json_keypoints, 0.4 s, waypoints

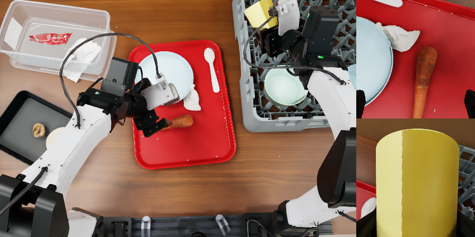R 511 -227 198, 79 32 -53, 40 -92 4, 64. L 306 62 135, 19 -57 -80, -94 -35 2, 92. Camera 43 32 891, 30 -2 -95, -3 -100 1
{"right": {"points": [416.6, -265.2, 262.1, 494.3, -188.9, 196.6, 527.6, -265.9, 200.2]}, "left": {"points": [283.1, 130.3, 231.1, 254.1, 42.4, 136.5, 358.5, 81.7, 133.7]}}

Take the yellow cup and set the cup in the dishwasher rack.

{"right": {"points": [441.1, -273.2, 260.8, 529.7, -225.2, 186.2, 538.9, -297.5, 186.2]}, "left": {"points": [284.6, 111.5, 220.3, 245.3, 47.3, 111.2, 353.8, 76.9, 112.7]}}
